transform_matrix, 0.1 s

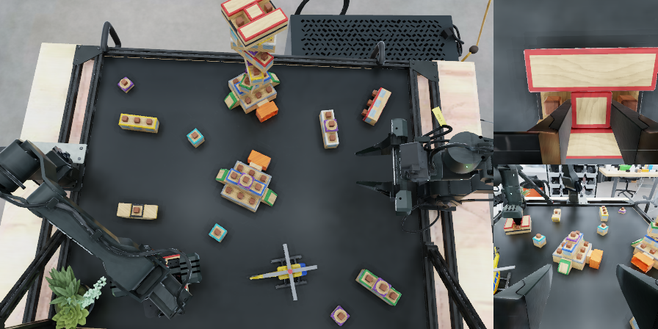R 2 -235 201, 1 94 -33, 100 -1 0, 57. L -233 181 28, -8 -2 -100, -23 97 0, 31. Camera -223 -13 959, 28 2 -96, 5 -100 0
right matrix: 0.001 1.000 0.007 0.002 0.330 -0.007 0.944 -0.235 0.944 0.001 -0.330 0.201; gripper: 0.057
left matrix: -0.970 -0.228 -0.083 -0.233 -0.227 0.974 -0.020 0.181 0.086 0.000 -0.996 0.028; gripper: 0.031

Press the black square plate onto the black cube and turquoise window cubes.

right matrix: 0.000 1.000 0.007 0.002 0.331 -0.007 0.944 -0.235 0.944 0.002 -0.331 0.201; gripper: 0.058
left gripper: 0.000
